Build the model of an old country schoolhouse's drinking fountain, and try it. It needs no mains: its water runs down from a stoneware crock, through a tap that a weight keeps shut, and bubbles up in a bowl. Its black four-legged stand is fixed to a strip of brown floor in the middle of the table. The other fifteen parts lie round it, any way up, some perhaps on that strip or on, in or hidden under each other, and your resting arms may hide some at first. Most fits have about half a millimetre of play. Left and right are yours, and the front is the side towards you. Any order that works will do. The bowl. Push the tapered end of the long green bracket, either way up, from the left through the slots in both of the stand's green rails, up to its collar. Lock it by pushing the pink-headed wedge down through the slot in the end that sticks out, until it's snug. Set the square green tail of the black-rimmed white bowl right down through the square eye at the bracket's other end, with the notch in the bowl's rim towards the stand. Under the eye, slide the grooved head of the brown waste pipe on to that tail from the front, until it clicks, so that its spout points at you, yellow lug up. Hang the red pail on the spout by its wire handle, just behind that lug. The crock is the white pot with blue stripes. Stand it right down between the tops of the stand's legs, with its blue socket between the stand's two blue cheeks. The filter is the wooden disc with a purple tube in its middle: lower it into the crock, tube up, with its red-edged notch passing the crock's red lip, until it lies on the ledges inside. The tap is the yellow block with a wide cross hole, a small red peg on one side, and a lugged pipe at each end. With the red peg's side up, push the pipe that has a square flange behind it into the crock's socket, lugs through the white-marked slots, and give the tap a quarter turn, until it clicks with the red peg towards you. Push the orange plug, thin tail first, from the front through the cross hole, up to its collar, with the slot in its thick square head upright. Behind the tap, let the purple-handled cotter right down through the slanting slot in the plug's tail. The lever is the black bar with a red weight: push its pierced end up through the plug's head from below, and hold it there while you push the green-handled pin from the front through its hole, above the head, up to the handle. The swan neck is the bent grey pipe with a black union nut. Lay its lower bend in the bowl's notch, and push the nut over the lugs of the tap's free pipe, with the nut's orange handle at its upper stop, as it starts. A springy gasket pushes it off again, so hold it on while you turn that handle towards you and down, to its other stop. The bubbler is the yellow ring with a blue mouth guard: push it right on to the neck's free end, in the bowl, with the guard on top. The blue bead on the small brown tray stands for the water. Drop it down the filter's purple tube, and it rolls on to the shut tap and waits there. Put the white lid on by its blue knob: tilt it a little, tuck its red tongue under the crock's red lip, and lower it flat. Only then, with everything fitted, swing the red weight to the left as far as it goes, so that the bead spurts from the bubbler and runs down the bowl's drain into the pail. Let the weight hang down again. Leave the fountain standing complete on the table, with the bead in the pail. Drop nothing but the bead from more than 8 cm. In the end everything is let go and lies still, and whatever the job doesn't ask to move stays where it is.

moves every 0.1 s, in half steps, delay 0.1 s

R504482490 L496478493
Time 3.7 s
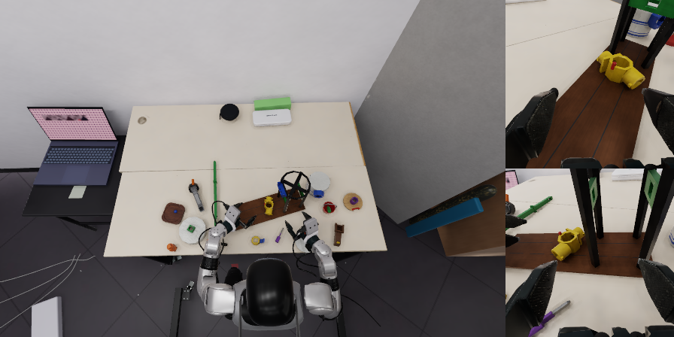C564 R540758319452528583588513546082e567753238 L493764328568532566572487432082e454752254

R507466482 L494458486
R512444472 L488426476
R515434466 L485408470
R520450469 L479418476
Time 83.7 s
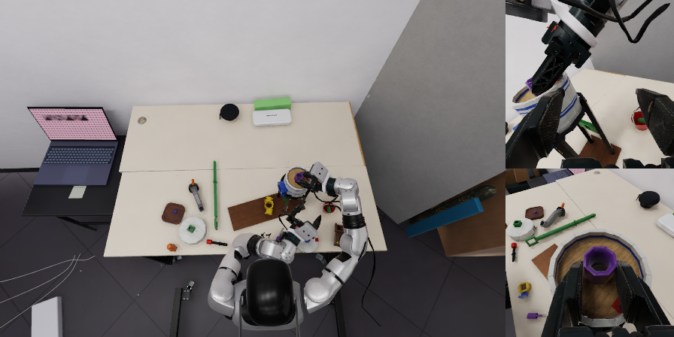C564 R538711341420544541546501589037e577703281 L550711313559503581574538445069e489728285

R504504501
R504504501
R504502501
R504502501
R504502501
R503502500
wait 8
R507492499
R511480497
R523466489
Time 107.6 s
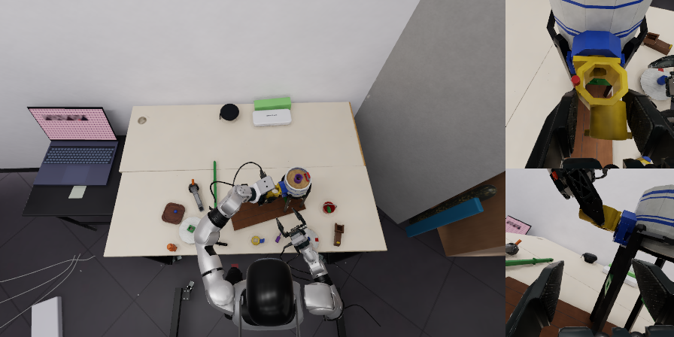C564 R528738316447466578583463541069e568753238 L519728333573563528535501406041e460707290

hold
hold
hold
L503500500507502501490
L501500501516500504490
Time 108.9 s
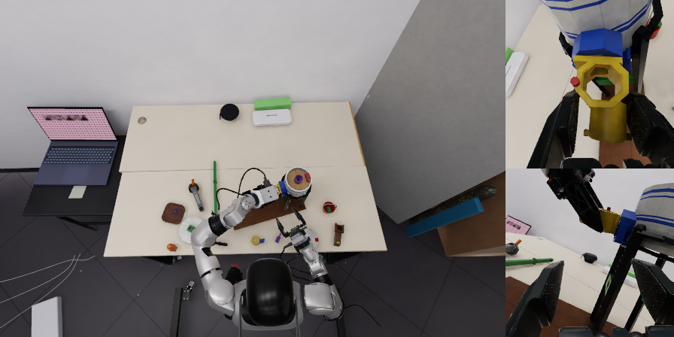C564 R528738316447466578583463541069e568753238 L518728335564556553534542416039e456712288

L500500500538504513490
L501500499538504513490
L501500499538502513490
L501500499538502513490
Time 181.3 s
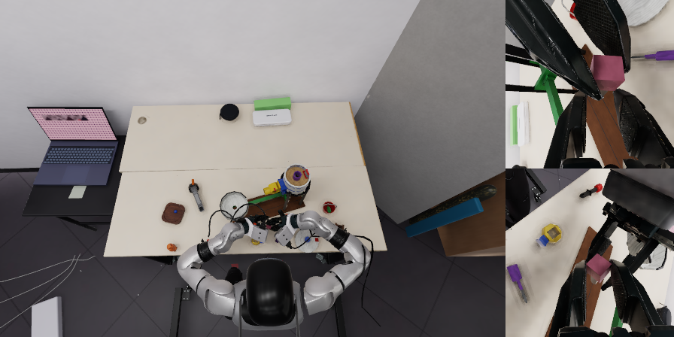C564 R512742305423564502448434554023e583716275 L513749312574557535480569430030e442732270

hold
L489492497
L482488493
L472480488
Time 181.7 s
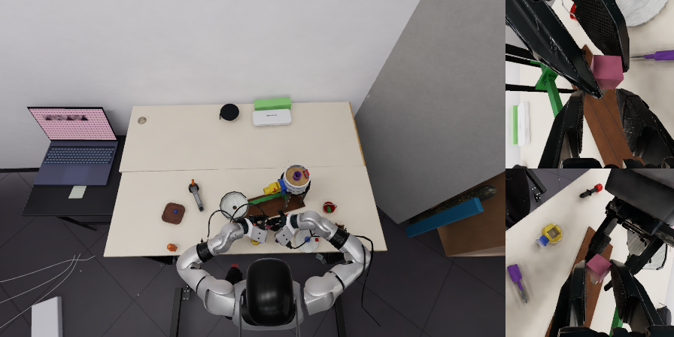C564 R512742305423564502448434554023e583716275 L511748311574557536480569430030e440731269

L470474484
L470474484
L478474486
R521498507497506503490 L486484491
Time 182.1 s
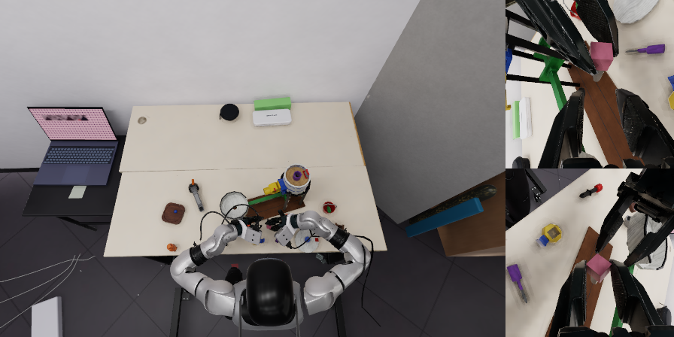C564 R512742305423564502448434554023e584716274 L506744309574557535480569430030e437729266

R541498513493510504490 L494492497
R561496522489518508490
R566492528487522510490
R569490530486526511490
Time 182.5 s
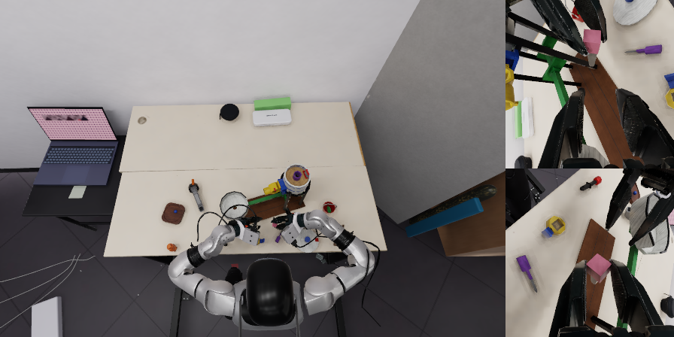C564 R521743308422562506454436562023e586715270 L505743308575557535480569431030e436728265

R568486532486528511490
R566486533486528511490
R565486535486528511490
R562486535484528513490
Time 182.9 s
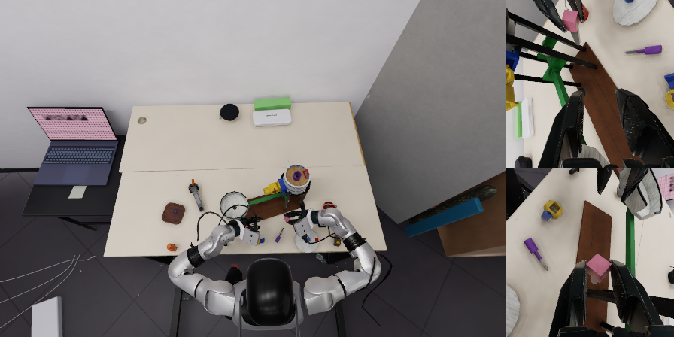C564 R532741313420558514469440574023e589713266 L505743308575556535480569431030e436728265

R563488536484530513490
R560490536483530514490
R560492536483530514490
R556492537480530514490
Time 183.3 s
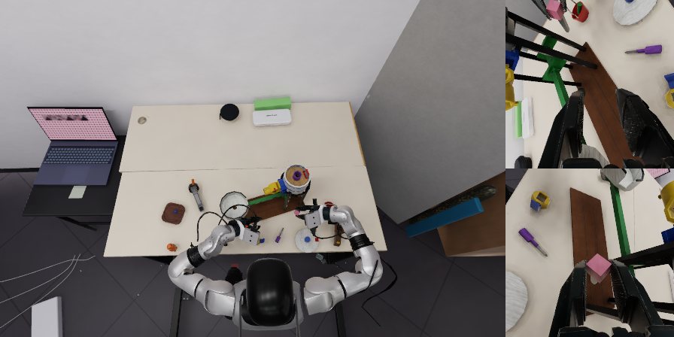C564 R542740319419555522486447583023e589713265 L505743308575557535480569431030e436728265

R553494537480530514490
R551494537479530515490
R549492539479530515490
R545490540479530515490
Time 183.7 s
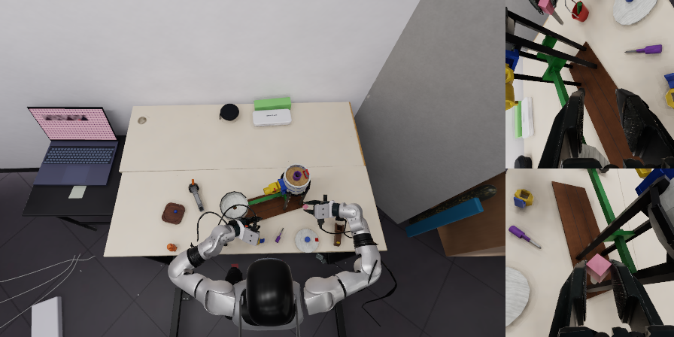C564 R550740325419551528505457590023e588714267 L505743308575557535480569431030e436728265

R543490541477530514490
R539492540476530515490
R536492540474528517490
R531494537476526518490
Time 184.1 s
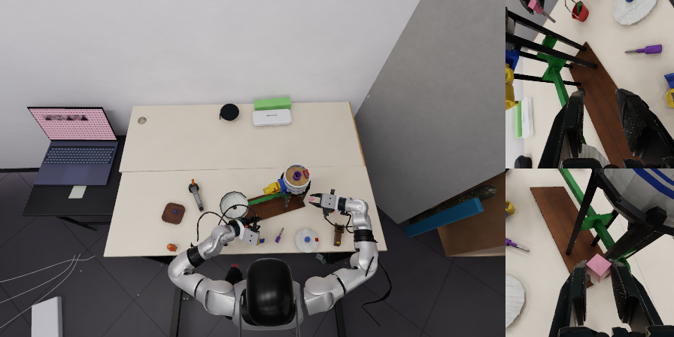C564 R555738332420549535523471593023e586715271 L505743308575557535480569431030e436728265

R528494537477526517490
R524496536479526515490
R519494537479524515490
R517496534480522514490
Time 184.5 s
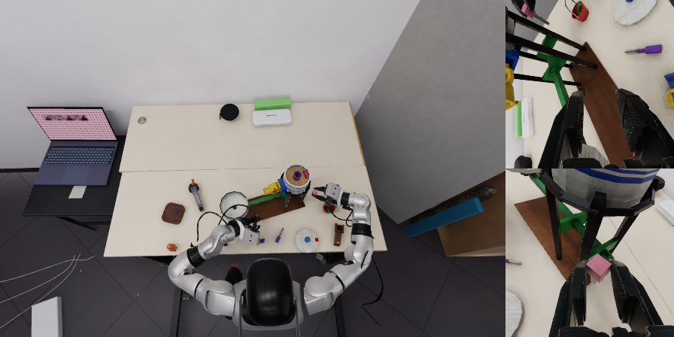C564 R558737339420545541538485591023e582715277 L505743309575557535480569431030e436728265

R515498533479522512490
R512500527479520510490
R507500524480518508490
R507504513487512504490
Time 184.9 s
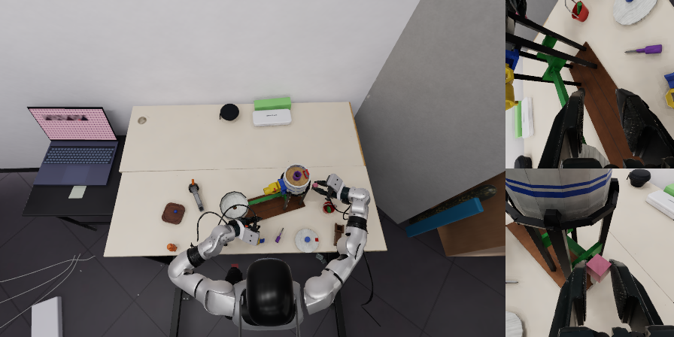C564 R558735345422543545549498587023e577713282 L505743309575557535480569431030e436728265

R501506507493506501490
R494504503
R490502504
R486500503
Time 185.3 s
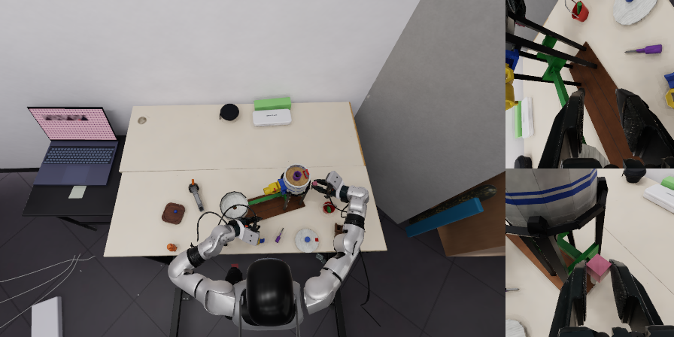C564 R557736346422543546551501586023e575713283 L505743309575557535480569431030e436728265

R486502503
R484500501
R492500500
R496500499
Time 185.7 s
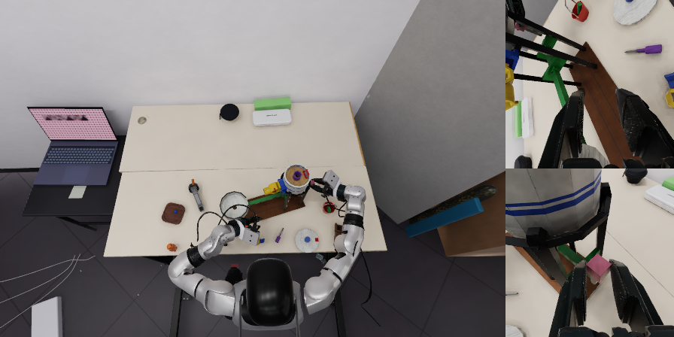C564 R555736347422544546551500586023e576713283 L505743309575557535480569431030e436728265

hold
hold
hold
R494500500
R486500503500496500490
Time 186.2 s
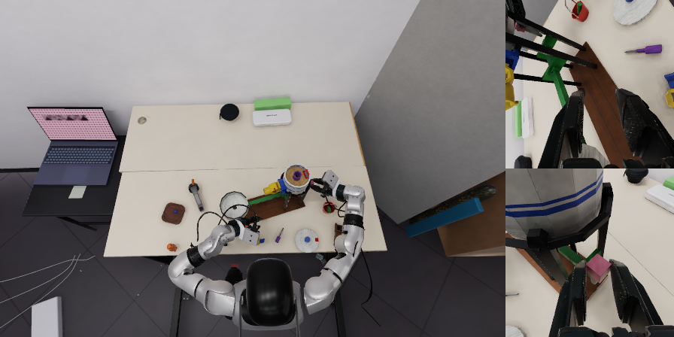C564 R555736347423544546551501586023e576713283 L505743309575557535480569431030e436728265

R482498504
R490500504
R491500503500498497490
R487500504500496497490
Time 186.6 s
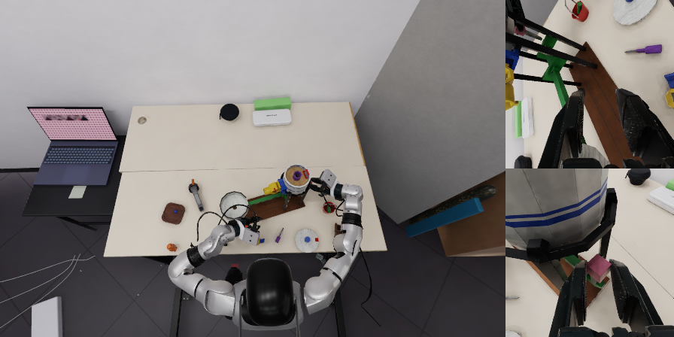C564 R553736347422543545550501587023e575713284 L505743309575557535480569431030e436728265

R483498505
R487500504501496499490
R493500501
R496500501
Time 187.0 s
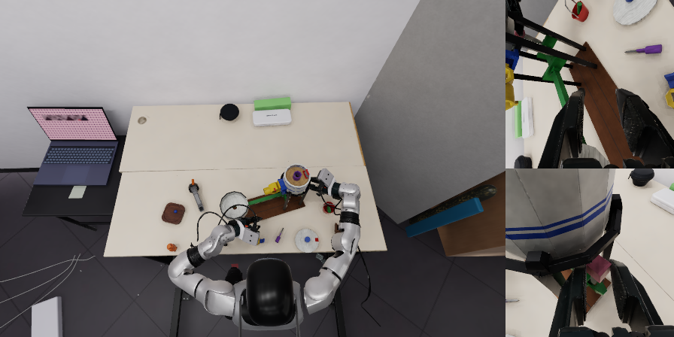C564 R550736348421543543548501588023e573713285 L505743309575557535480569431030e436728265

hold
hold
hold
hold
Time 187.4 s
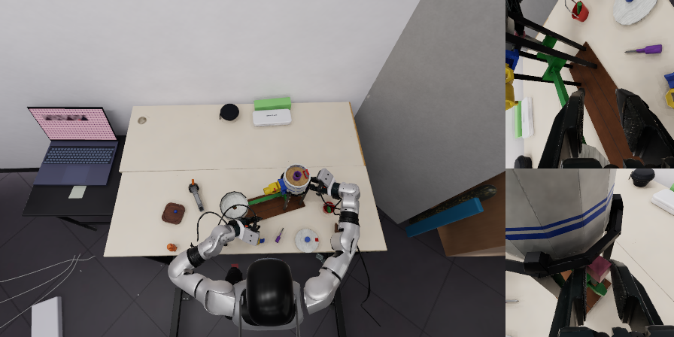C564 R550736348421543543548500588023e573713285 L505743309575557535480569431030e436728265

hold
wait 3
R499500499500498497490
R499502499
R499504499
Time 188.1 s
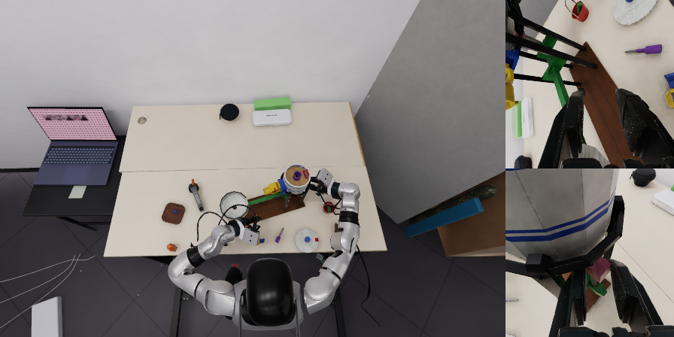C564 R550736348421544543547500588023e573713285 L505743309575557535480569431030e436728265

R499506499
R500508500
R500514500
R501518499
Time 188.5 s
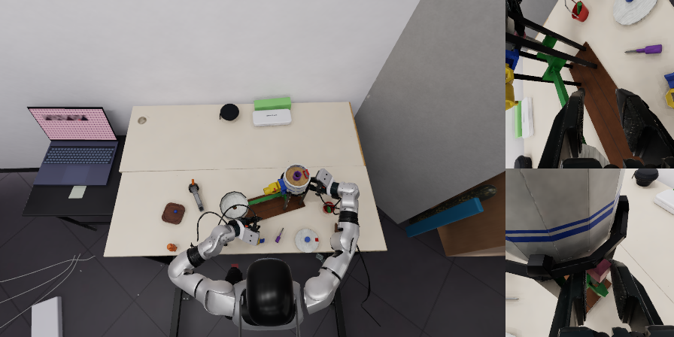C564 R549737348421544542547499588023e573713285 L505743309575557535480569431030e436728265

R501516499
R501508499
hold
hold
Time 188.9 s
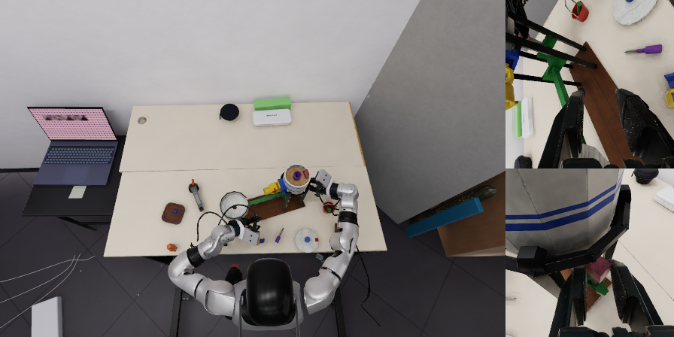C564 R550738348421545542547499588023e573714285 L505743309575557535480569431030e436728265

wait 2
R500512500
R499520499
R500520500
R500516500499500501490
R499516499
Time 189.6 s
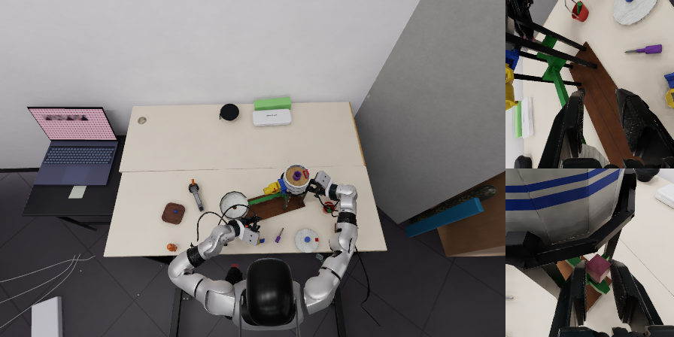C564 R549741348421544542547500588023e572716285 L505743309575557535480569431030e436728265

R499518499
R499514499
R499514499
R500514500
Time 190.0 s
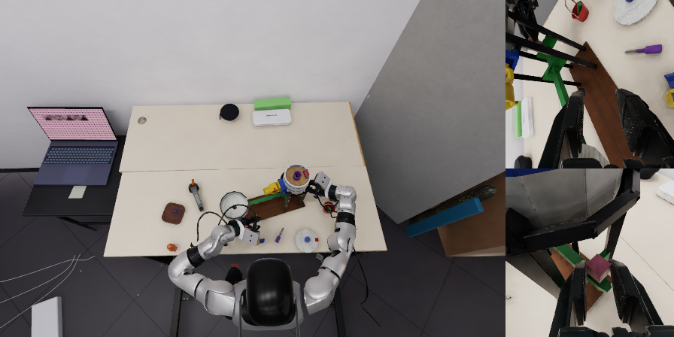C564 R549743348421544543547500588023e571717286 L505743309575557535480569431030e436728265

R500510500
R500508497
R500506497
R499506499
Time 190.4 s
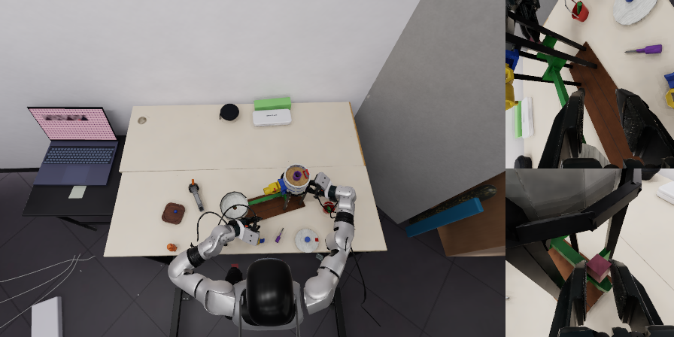C564 R549744348421543543547500588023e570717287 L505743309575557535480569431030e436728265

R499506499
R500506497
R499504499
R499504499
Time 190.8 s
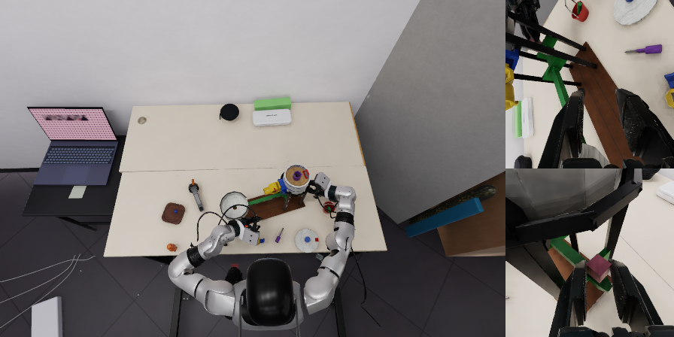C564 R549744348421544543547500588023e570717286 L505743309575557535480569431030e436728265

R500504497
R499504499
hold
hold
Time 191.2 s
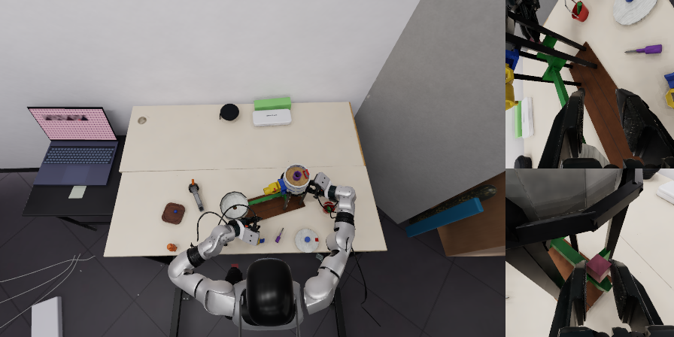C564 R549744348421544543547500588023e570717286 L505743309575557535480569431030e436728265

hold
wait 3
R500504500
R500508500
R500506500
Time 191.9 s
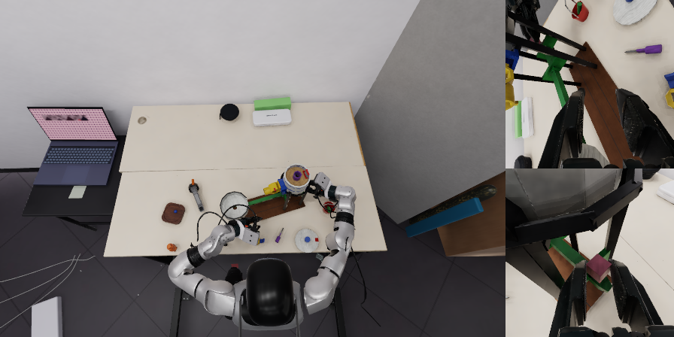C564 R549744348421543542547500588023e570717287 L505743309575557535480569431030e436728265

R500506500e504504496
R500506500e509506494
R499506499e509506494
R499506499e509504494
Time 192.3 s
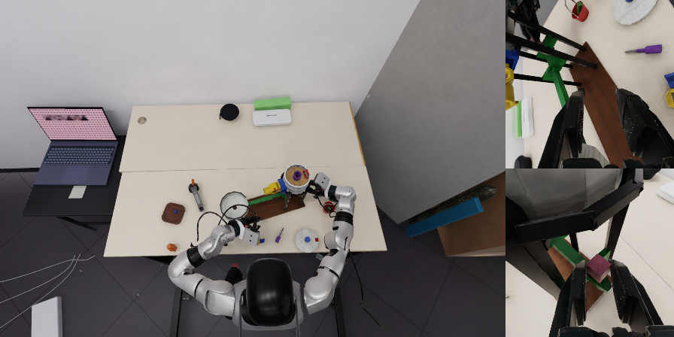C564 R549744348420543542547500588023e569717287 L505743309575557535480569431030e436728265

R499506499
R500504500
R500504500
R500504500
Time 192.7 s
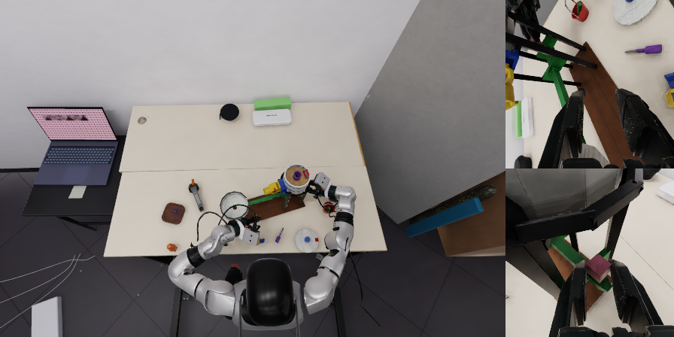C564 R549744348421544542547500588023e570717287 L505743309575557535480569431030e436728265

R500506500
R500504500
R500504500
R499506499
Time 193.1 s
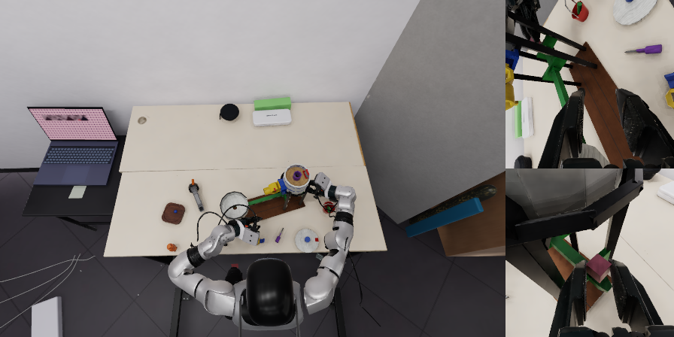C564 R549744348420543542547500588023e569717287 L505743309575557535480569431030e436728265

R500504500
R499500499500500500514 L498490513501494496522
R500498500 L497482525504488490522
R500494500 L492466547507478482512
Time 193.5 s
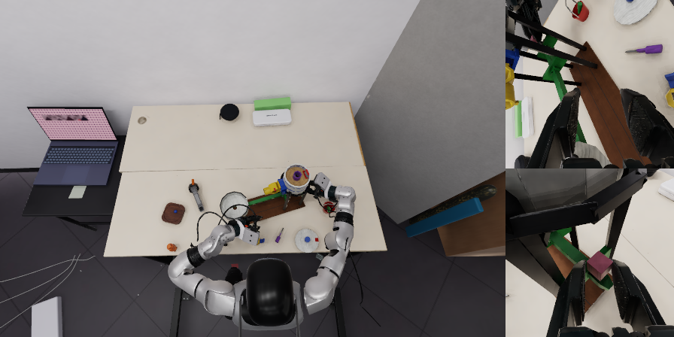C564 R550746348422546543549501587033e570717287 L505741311575554539485571431051e437729265

R497484500504496501494 L488454562509470475500
R496484501504496501494 L482448571509464472500
R499484501 L477446573509462472500
R501484504506500503500 L483462548507474482500
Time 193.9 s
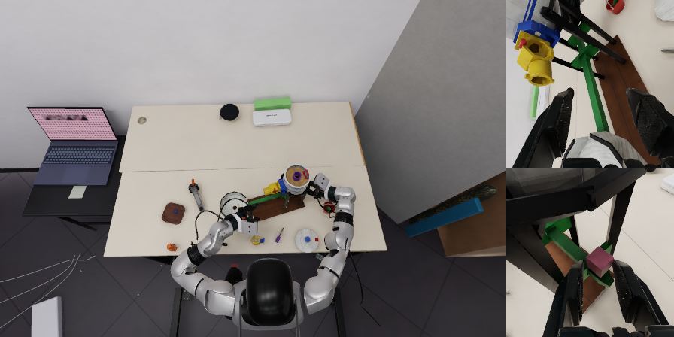C564 R550746348421546541547501588029e570717287 L503734321573542554507574433051e438730266

R507480501506500503500 L478462546504474482500
R514478497 L473456552506470477500
R520476495 L464448560506464472500
R523476492 L456450560506462472500
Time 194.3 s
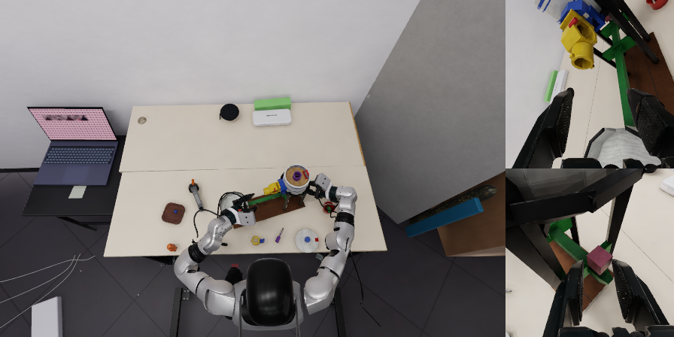C564 R552745347421546541546500589028e571717286 L499728329567531567527574438051e440732268

R523482492503504503500 L450454557505462473500
R524482490503506503500 L446458556503460472500
R520482492503506503500 L441466552500460472500
R516480493504506504500 L439470549500460472500
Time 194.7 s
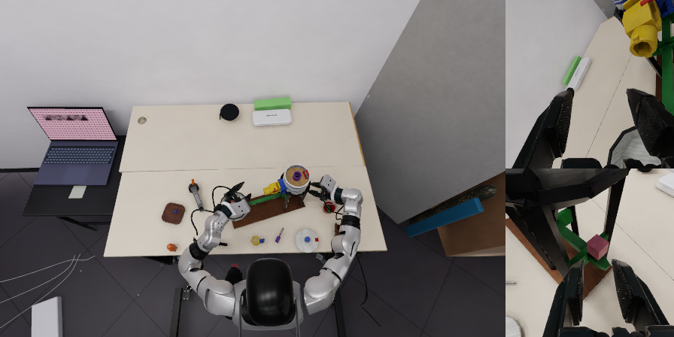C564 R556743344422547542548500588028e576717283 L490722338555520581552568448051e443734270

R517482495504506504500 L434478545497460472500
R517482495504506504500 L433484540496462473500
R513482499503506503500 L429492536493462473500
R507486501503504503500 L427498535493462473500
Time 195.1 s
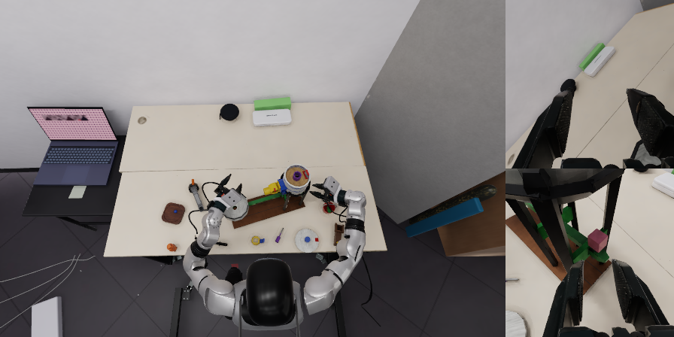C564 R558742343423546544550500587028e579717280 L479719345537515592573557461051e446736272

R504488504 L428506529493462473500
R504490504504504504500 L428512526492462474500
R504490504504504504500 L426520522489462474500
R504488504 L426530519486462474500
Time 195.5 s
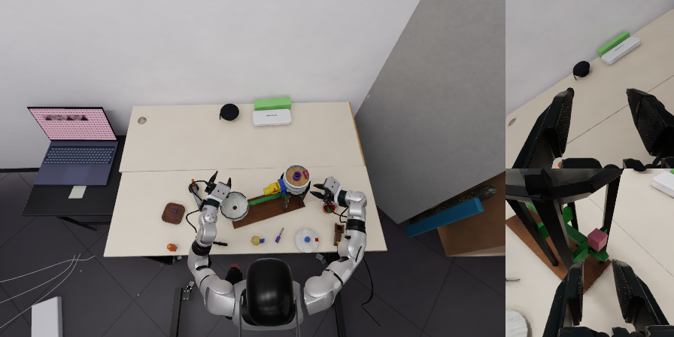C564 R558742343423546545550500586028e579717279 L467722350519517597588541476051e449738273

R504490504 L428534515488464476500
R504494501 L429538511486464477500
R501494501 L431546506486464477500
L432554502482464479500
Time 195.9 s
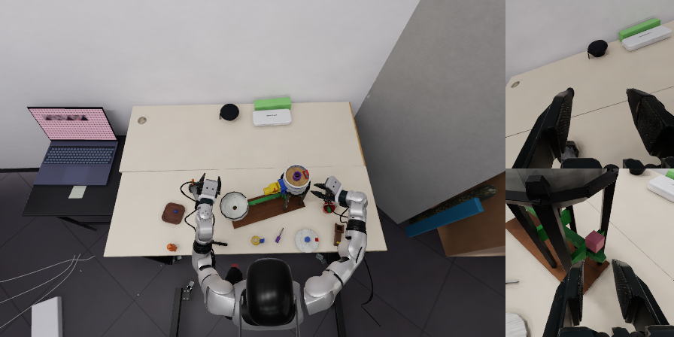C564 R558741343423544546551500586028e579717279 L454730352500525597597525493051e452740273

L459534501489476486500
L462538495487478487500
L463544494486476486500
L470536495489480489500
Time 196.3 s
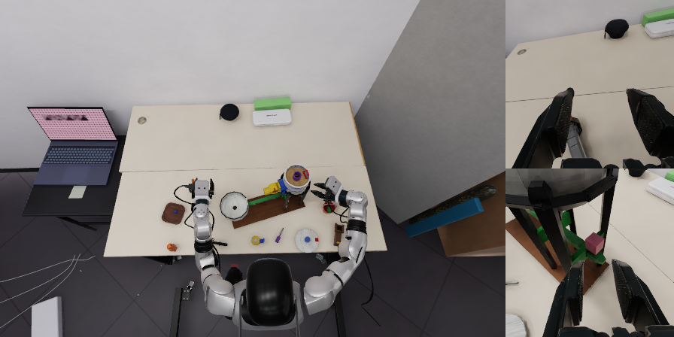C564 R558741343423544546551500586028e580717279 L446738351488533593599514507051e455742273

L472544491486480489500
L470548490483476489500
L479542493486482491500
L480548488485480490500
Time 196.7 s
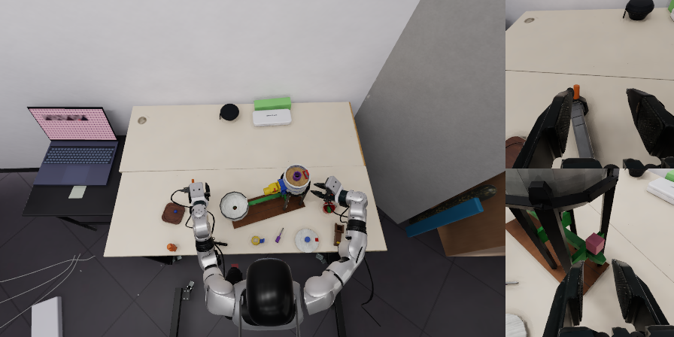C564 R558741343423544546551500586028e580717279 L439748349478545586597506521051e458743274

L482548487485480490500
L487546487485484490500
L490538487485486493500
L497530491487488496500
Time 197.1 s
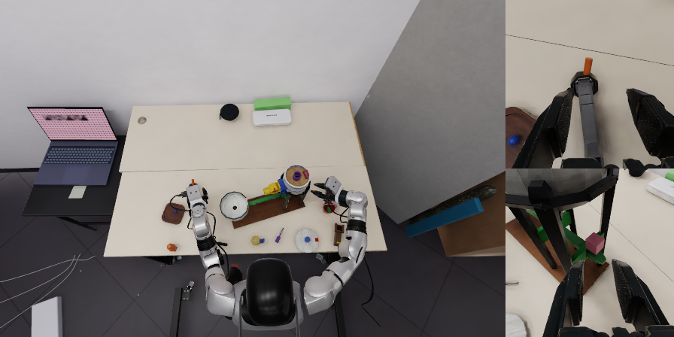C564 R558741343423544546551500586028e580717279 L436756346473554580595502531051e460744274

L501528493487490496500
L503520494492494497500
L503514497493496499500
L507504501
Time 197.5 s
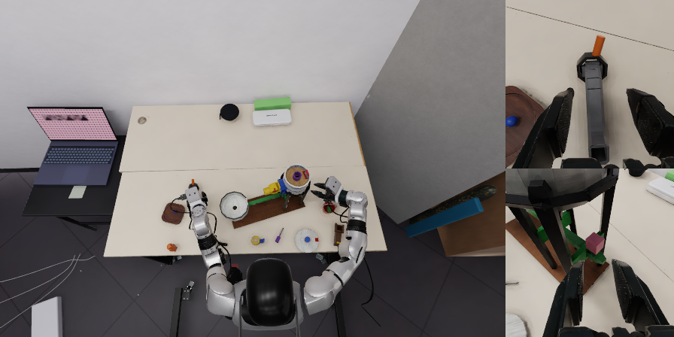C564 R558741343423544546551500586028e580717279 L435762344470561573593500538051e461744275

L507504501496500501500
L510502502497500503500
L510504502496498501500
L510504502496498501500
